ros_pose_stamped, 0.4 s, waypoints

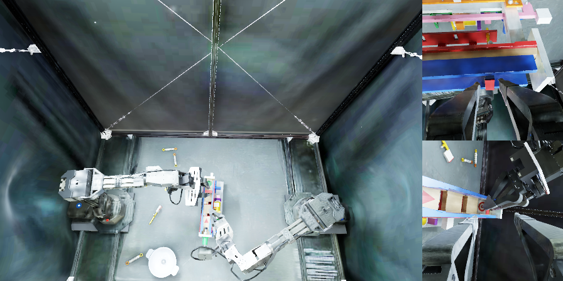R -55 -6 288, 77 49 -41, 40 13 91, 40. L 48 11 234, 4 -51 -86, 99 -6 8, 20. Camera -219 19 1244, 45 -2 -89, 1 -100 2
right_pose: {position: {x: -0.0554, y: -0.0057, z: 0.2882}, orientation: {x: 0.442, y: 0.712, z: 0.490, w: 0.239}}
right_gripper: {position: 0.0399}
left_pose: {position: {x: 0.0483, y: 0.0111, z: 0.2339}, orientation: {x: 0.711, y: 0.653, z: -0.162, w: 0.207}}
left_gripper: {position: 0.0199}

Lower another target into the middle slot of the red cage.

right_pose: {position: {x: -0.0555, y: -0.0056, z: 0.2882}, orientation: {x: 0.441, y: 0.713, z: 0.490, w: 0.239}}
left_pose: {position: {x: 0.0480, y: 0.0381, z: 0.2671}, orientation: {x: 0.730, y: 0.634, z: -0.149, w: 0.208}}
left_gripper: {position: 0.0544}
